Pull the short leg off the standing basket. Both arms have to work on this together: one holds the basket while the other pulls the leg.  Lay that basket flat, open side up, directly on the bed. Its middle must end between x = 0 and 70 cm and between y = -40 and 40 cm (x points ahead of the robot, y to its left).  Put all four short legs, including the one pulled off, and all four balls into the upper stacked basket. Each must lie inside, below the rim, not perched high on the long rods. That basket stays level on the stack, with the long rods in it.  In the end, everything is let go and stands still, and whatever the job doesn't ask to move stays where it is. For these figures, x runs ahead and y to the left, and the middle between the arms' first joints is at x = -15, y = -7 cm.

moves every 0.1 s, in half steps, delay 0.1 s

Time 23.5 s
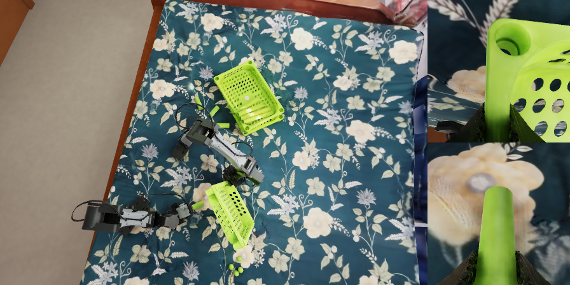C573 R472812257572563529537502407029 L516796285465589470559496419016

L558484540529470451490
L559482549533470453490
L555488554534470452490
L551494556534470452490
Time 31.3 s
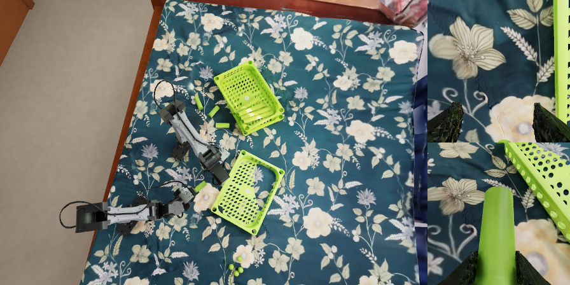C573 R478795278567553552561500421029 L500781303510599508576497435056

R505470536505482497490 L454480469480510517500
R504472535505484497490 L459478470479508515500
R502476531505484497490 L466478474482508513500
R501478530504486500490 L470480476483506510500
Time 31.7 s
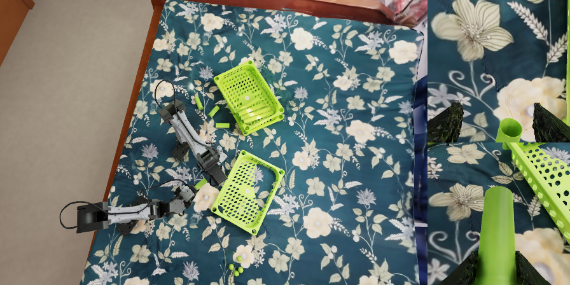C573 R479793281565552555564501423029 L496781300504600503574500432056

R503476528505486497490 L472482477484506509500
R504472530505484497490 L474484476484506509500
R504474530505484497490 L474486476483504510500
R503474528505486497490 L478486478484504509500
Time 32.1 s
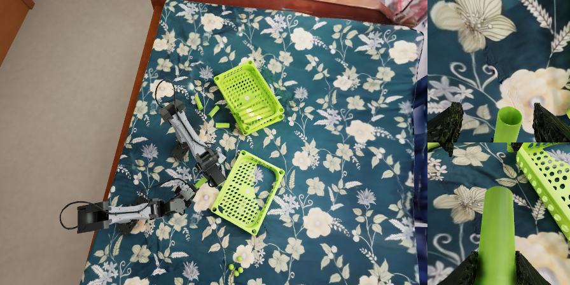C573 R479792282564552556566501424029 L493781299500600501572500431056

R501478525503486498490 L482486481485504506500
R500480523503488498490 L485486483487504505500
R501480521503488498490 L488486484488502503500
R501480521503490498490 L489488485488502503500
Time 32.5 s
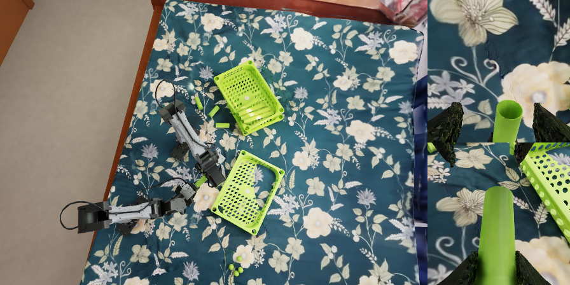C573 R479792283563552558567501425029 L492781298498600499572501431056

R501480518503490498490 L489488485488502503500
R501480518503490498490 L489486485488502503500
R501482518503490498490 L489488485489502502500
R501482518503490498490 L489488485489502502500
R501480518503490498490 L490488487489502502500
R501480518503490498490 L492488486489502502500
R501480518503490498490 L492488486489502502500
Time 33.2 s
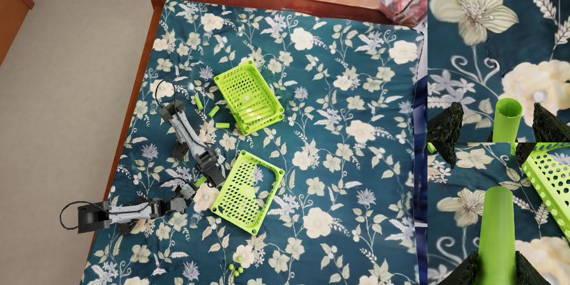C573 R479792283563552558567501426029 L492781297498600499572501430056

R501480518503490498490 L492488486489502502500
R501480518503490498490 L492488486489502502500
R500484516503490498490 L492488486489502502500
R497492511502494499490 L493488488489502502500
R496500505 L497488490491500501500
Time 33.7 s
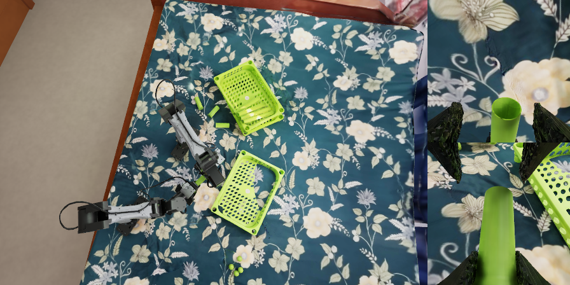C573 R480789285562550560569502428029 L491781297497600498571501430056

R498500504 L499490491493500500500
L500494493
L500494493
L501494495
